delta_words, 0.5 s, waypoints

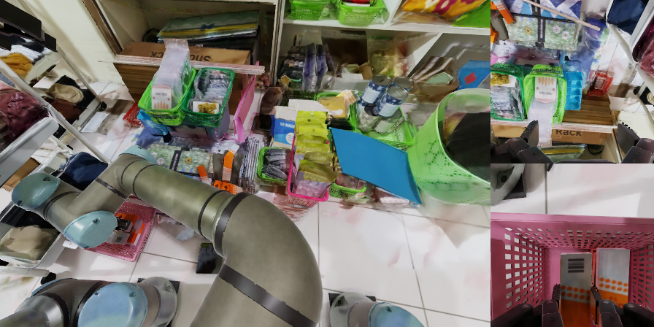R -424 667 158, 2 100 -1, -98 2 19, 33. L -415 199 392, 3 84 55, -100 0 6, 87. Camera 750, -3 86 52, 100 3 0

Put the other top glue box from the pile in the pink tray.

R right 1 down 6 near 1 open 10 L right 0 open 1
